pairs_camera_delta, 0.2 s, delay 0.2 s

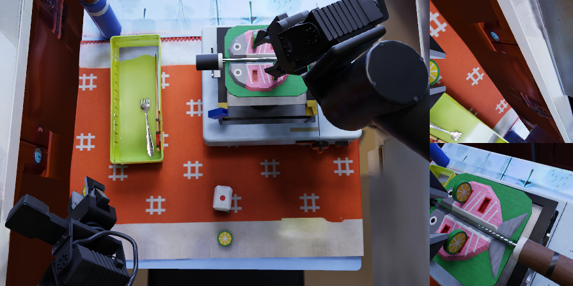R 97 -160 656, -29 -4 96, 39 91 16, 42. L -249 93 698, -35 -45 82, 67 -73 -11, 33. Camera 843, -2 -19 -98

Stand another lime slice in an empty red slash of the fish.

R: position x=+2 y=+31 z=+7 rotation rx=+6.6 ry=+0.4 rz=-10.6 grip=+1 | L: position x=+35 y=-35 z=-26 rotation rx=-3.4 ry=+11.6 rz=-1.4 grip=-33
